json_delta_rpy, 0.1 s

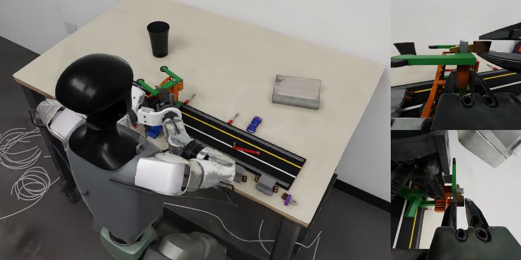R 324 114 129, 67 74 1, 1 -2 100, 14. L 337 143 87, 98 -21 -1, -21 -98 0, 18. Camera -354 -464 923, 56 39 -73, 57 -82 0

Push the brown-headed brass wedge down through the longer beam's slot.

{"right": {"position": {"x": -0.8, "y": 1.1, "z": 0.2}, "rotation": {"roll": 0.0, "pitch": 0.0, "yaw": 0.4}, "grip": 0.28}, "left": {"position": {"x": -0.5, "y": -2.0, "z": 0.2}, "rotation": {"roll": -0.1, "pitch": 0.0, "yaw": -0.4}, "grip": 0.00}}
